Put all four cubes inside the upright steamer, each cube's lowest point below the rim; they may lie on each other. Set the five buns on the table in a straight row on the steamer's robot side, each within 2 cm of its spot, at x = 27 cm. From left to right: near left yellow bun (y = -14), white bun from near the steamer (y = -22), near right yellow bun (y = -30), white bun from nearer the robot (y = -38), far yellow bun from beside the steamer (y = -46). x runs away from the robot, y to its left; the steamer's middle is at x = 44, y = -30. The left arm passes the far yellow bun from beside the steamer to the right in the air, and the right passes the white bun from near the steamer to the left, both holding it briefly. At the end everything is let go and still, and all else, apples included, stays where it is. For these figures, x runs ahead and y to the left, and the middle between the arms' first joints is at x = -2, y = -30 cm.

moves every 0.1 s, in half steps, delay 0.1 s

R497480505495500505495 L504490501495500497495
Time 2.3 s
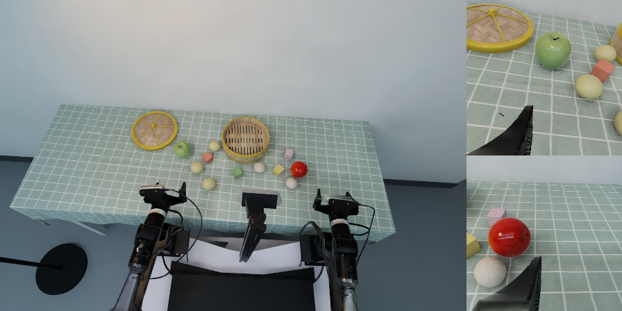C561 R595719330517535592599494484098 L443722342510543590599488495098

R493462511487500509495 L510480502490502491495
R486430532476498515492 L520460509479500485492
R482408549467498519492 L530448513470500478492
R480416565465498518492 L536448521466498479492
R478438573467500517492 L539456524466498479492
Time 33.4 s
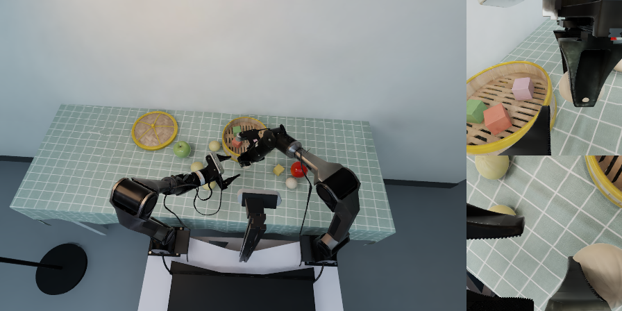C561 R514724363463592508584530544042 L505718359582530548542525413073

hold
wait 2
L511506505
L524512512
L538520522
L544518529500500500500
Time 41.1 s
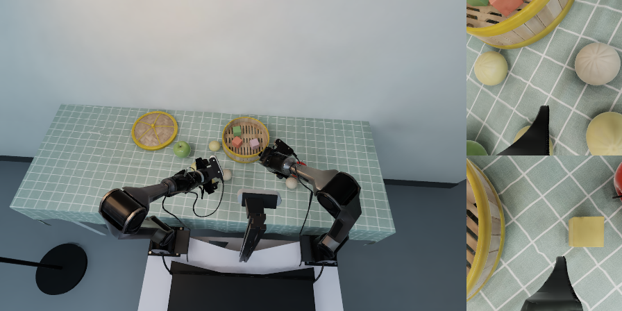C561 R548735364529591529570501428061 L483737359535579551535540415074

R502504500 L470488472471498501500
L468490472469496499500
L473490475472496495500
L479494476473494491500
L482498479476494490500
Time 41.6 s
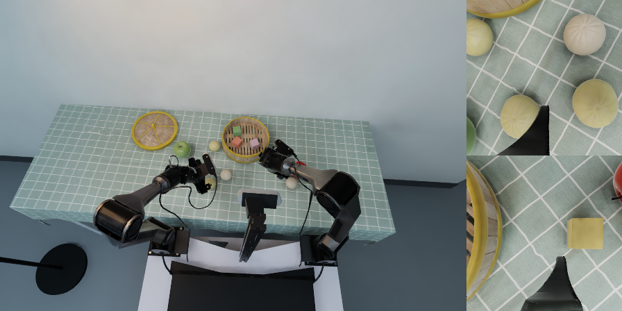C561 R548736363530591529570500429061 L475735354532588536537523410074

L486500482478494490500
L488498483480496491500
L493498486485498494500
L497504489487498495500
L498510489486498497500
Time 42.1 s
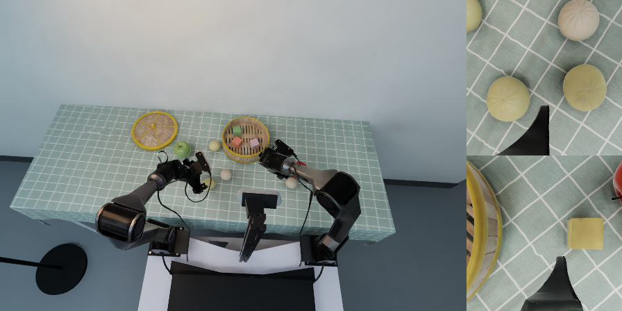C561 R548736363530591529570500429061 L472735352535590527543510410074

L496514491484498496500
L498512489488500499500
L502508492492500498500
L504504493494502499500
L504504493494502499500
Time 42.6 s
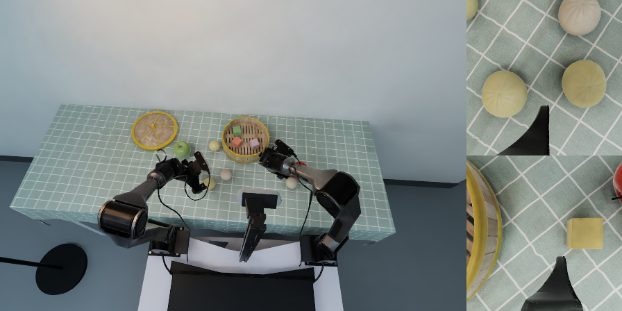C561 R548736363530591529570500429061 L471736352535591524545506411074

L504504493494502499500
L504504493
L503502495
hold
hold
hold
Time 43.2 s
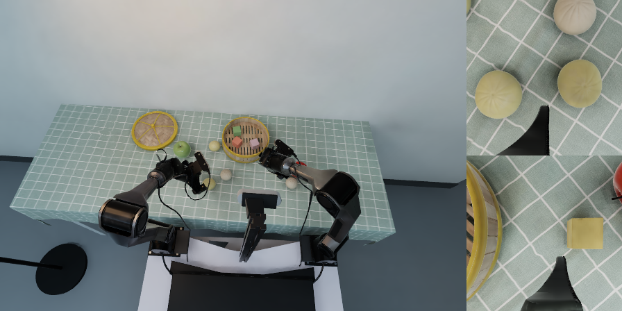C561 R548736363530591529570500429061 L471737351536591521544504410074

hold
R505512505 L505514503
R510524511 L511526505498500500500
R518548519 L522550510
R528564527500502498500 L530566513
R525556525 L524560510
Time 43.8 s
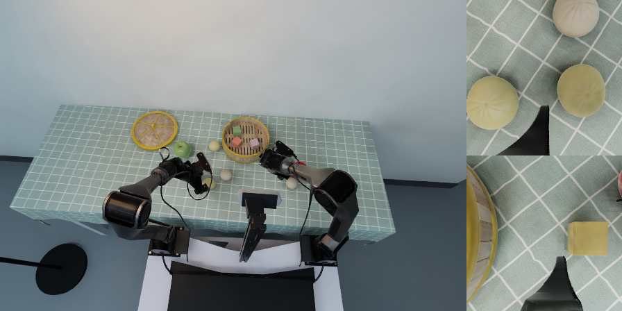C561 R550741365530591528570499429061 L474741352536591519544501410074

R520548521 L518552509
R518542519 L517546508
R513532513 L512536503
R510522509 L506526499
R505510505500502502495 L501516496501500502495
